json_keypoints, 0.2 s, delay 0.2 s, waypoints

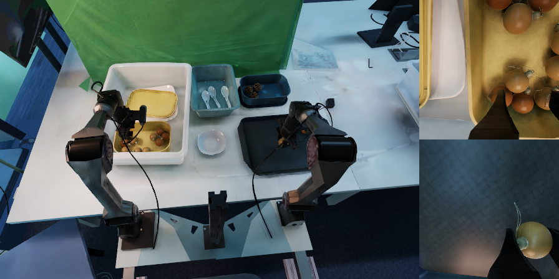R 273 -331 65, -1 -1 -100, -98 -19 1, 38. L 351 316 94, 1 -1 -100, -100 -2 -1, 51. Camera -179 15 893, 51 -3 -86, -7 -100 -1
{"right": {"points": [274.0, -329.7, 185.0, 301.5, -325.5, 64.7, 244.9, -336.3, 65.2]}, "left": {"points": [349.8, 317.6, 213.6, 315.7, 315.7, 93.2, 386.7, 316.9, 94.0]}}

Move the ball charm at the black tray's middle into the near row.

{"right": {"points": [238.2, -438.7, 174.9, 258.1, -433.9, 54.4, 212.5, -443.0, 55.5]}, "left": {"points": [354.1, 317.6, 211.6, 319.3, 317.8, 91.2, 391.3, 318.1, 91.9]}}
